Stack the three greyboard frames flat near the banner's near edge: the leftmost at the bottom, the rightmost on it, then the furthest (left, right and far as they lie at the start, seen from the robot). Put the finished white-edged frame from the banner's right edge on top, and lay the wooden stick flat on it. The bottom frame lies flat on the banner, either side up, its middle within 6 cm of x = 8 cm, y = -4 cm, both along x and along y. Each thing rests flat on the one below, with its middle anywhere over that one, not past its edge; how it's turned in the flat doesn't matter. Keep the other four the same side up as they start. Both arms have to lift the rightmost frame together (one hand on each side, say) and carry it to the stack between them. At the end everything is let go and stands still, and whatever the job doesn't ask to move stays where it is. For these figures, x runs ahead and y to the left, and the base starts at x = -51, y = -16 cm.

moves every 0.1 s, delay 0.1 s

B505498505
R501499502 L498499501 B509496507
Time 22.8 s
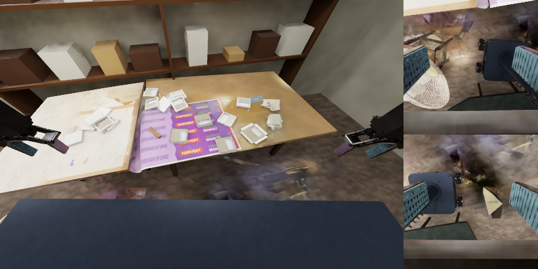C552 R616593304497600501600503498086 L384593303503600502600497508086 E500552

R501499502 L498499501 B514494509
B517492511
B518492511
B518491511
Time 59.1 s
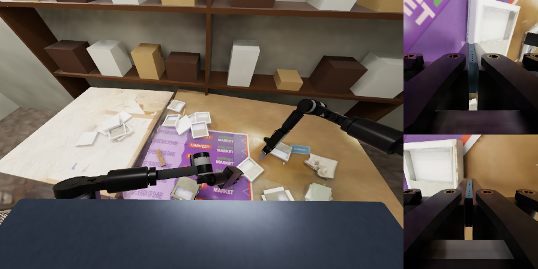C552 R584685346471593478574536557000 L553686321559574533554433552000 E500552

R495520495 L504520503
R492511493 L507510505
R493504494 L508503505
R494500496 L507500504
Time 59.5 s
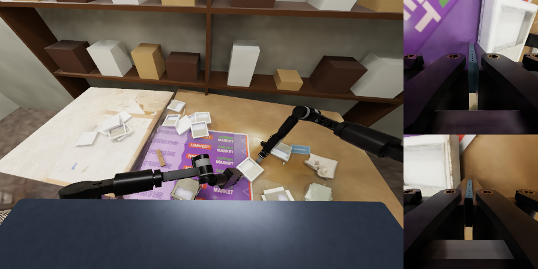C552 R581692344471593477574537557000 L555692322559574532554434551000 E500552

R496498497 L505498503
R497497497 L503497502
R498494498 L502494502
R497492498 L502492502
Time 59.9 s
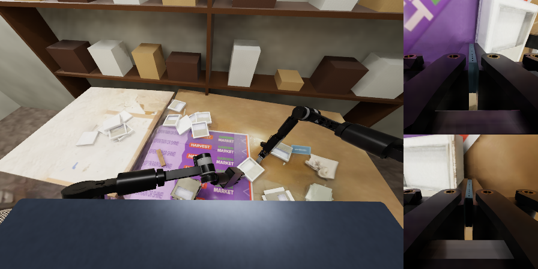C552 R581691344472594478575535557000 L556692323559574532555434552000 E500552

R497481498 L502481502
R499471498 L502471501
R499473498 L501473501
R498480498 L500480501
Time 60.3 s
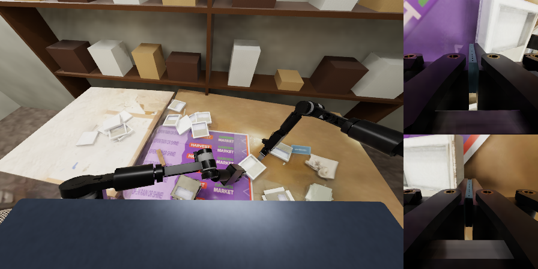C552 R581683344472594479575535557000 L556685323558575532555435552000 E500552

R498489498 L500489501
R498496498 L501496502
R498500498
R498500498
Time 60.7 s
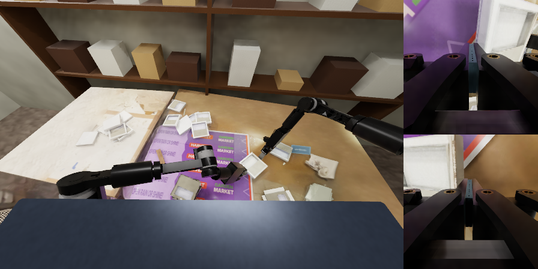C552 R581679344472594479575535557000 L556681323559575532555435552000 E500552

R498499498
R498499498
R498499498
R498499498
R492498495499502500500 L494497499500502500500
R486497492499504500500 L487496497499503501500
R475494487500507501500 L473494496499506502500
R467492483500509501500 L463492494498509503500
R458490478500511501500 L451491494497512504500
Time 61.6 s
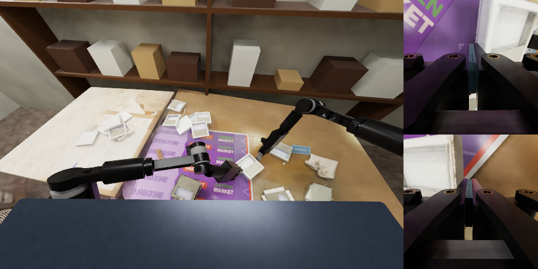C552 R574678340471594481579535550000 L548679321559577526560437549000 E500552

R451489475500512501500 L445489492497513504500
R448488473500513501500 L443487490497514505500
R446488472499513501500 L441488492498514506500
R444490471500513501500 L441490491498514505500
